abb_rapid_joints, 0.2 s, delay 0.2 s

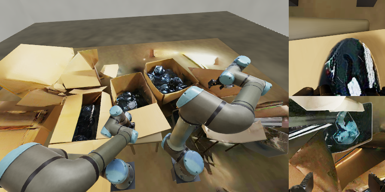R joints 37 -83 92 -109 -79 -41, 498 -571 626, 25 0 -97, 17 98 5, 88. L joints 63 -104 148 -140 -99 -32, 310 165 398, 1 -18 -98, -8 98 -18, 41. Camera -123 53 1306, 66 -4 -75, -9 -100 -3
T_ROB_R: MoveAbsJ [37.2,-82.8,92.0,-108.8,-78.7,-41.0], vmax, fine, tool0;
T_ROB_R: g_MoveTo 87.6;
T_ROB_L: MoveAbsJ [63.2,-104.0,147.9,-139.5,-99.3,-31.6], vmax, fine, tool0;
T_ROB_L: g_MoveTo 41.0;

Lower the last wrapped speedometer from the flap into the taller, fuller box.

T_ROB_L: MoveAbsJ [63.2,-108.1,145.7,-133.4,-99.3,-31.6], vmax, fine, tool0;
T_ROB_L: g_MoveTo 1.3;
